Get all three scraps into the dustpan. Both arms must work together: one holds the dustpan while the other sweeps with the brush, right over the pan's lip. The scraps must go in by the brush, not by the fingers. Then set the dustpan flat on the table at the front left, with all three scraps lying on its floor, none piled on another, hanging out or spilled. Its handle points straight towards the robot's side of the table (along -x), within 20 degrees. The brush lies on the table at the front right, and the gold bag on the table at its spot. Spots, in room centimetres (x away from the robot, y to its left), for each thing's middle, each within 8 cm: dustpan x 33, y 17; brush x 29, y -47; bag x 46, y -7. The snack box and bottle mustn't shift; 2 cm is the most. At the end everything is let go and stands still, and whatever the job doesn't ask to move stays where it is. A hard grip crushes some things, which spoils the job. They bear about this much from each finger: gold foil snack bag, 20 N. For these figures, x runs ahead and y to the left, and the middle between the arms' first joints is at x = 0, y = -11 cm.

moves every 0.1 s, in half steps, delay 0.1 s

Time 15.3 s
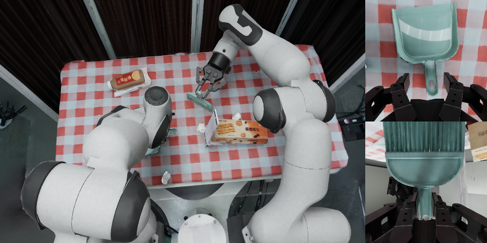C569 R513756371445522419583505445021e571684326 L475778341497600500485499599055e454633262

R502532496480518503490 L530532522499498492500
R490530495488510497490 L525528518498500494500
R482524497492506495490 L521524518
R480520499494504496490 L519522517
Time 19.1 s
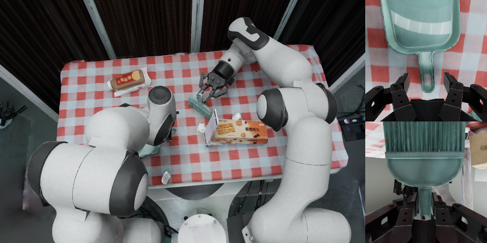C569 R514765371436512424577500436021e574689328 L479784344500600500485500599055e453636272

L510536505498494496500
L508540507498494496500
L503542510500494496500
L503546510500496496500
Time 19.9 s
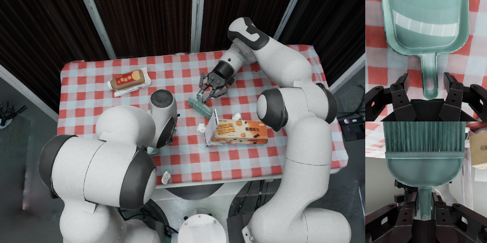C569 R514765371436512424577500436021e574689328 L480789343500600499480501598055e456638275

L505524514500508498500
L503522516502510498500
L501522516502510498500
L501522516500510498500
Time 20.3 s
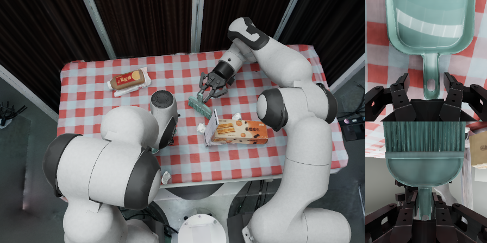C569 R514765371436512424577500436021e574689328 L480790343500600499477501597055e458639276

L501522512500510498500
L503518510500514498500
L503510508500514498500
L502504504500514500500
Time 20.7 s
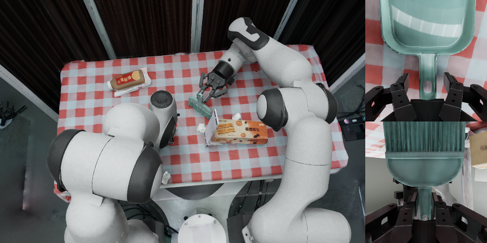C569 R514765371436512424577500436021e574689328 L480793344501600499476501597055e459640279

L500496502500512500500
L500492500500508500500
L498492498
L498492496
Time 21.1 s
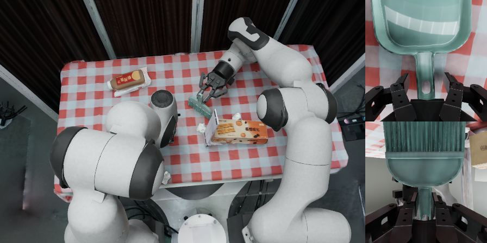C569 R514765371436512424577500436021e574689328 L481794345501600499481501598055e460641280

L496494494
L496494494
L496494494
L498494494
L498494494
L498494494
L498494496
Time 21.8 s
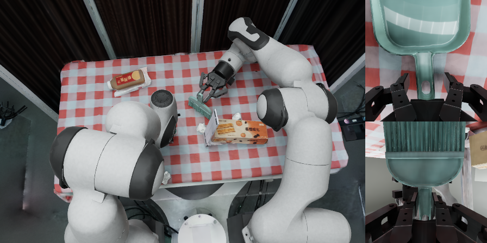C569 R514765371436512424577500436021e574689328 L480793345501600499482501598055e460641280

L498494496
L498496496
hold
hold
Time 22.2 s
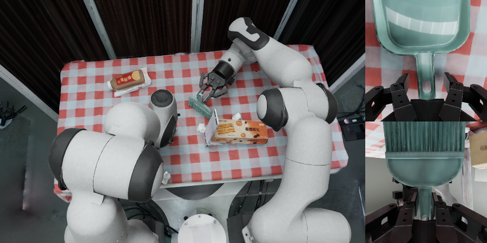C569 R514765371436512424577500436021e574689328 L480793345501600499482501598055e459640279

hold
hold
L500502502500500500460
L500502502500500500460
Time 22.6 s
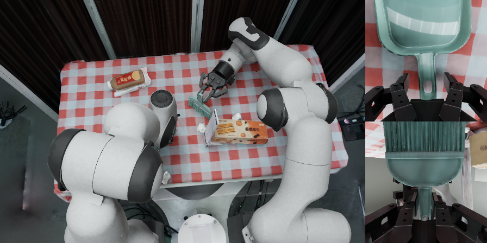C569 R514765371436512424577500436021e574689328 L480792344501600499482501598053e459640279

L500502502500500500460
L500502502500500500463
L500502502500500500468
L500502502500500500468
